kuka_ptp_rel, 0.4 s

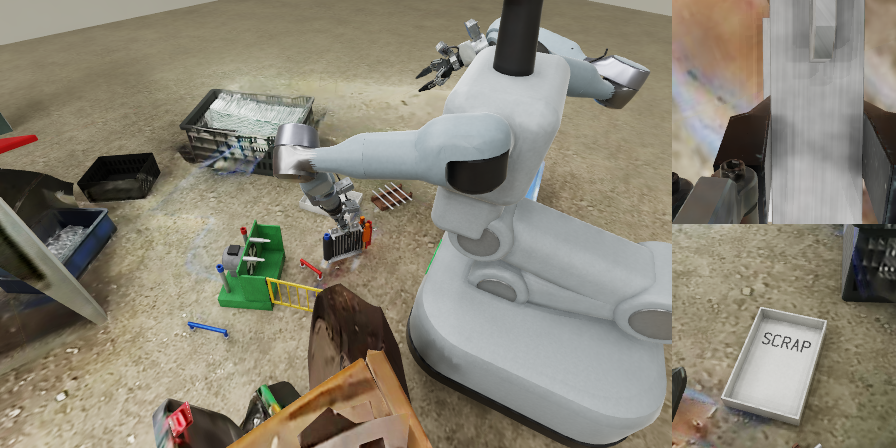R joints -133 51 109 123 51 -33 -52, 303 -437 543, 74 33 -58, 42 -91 1, 101. L joints -15 -80 103 -73 -33 5 37, 363 -42 124, -21 -27 -94, -78 63 -1, 29. Camera -36 773 1090, 34 -62 -71, -88 -48 0

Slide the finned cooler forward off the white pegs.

L: PTP_REL {A1 2.65, A2 0.62, A3 -3.40, A4 1.69, A5 3.81, A6 0.56, A7 2.56}
L: GRIP(0.0)
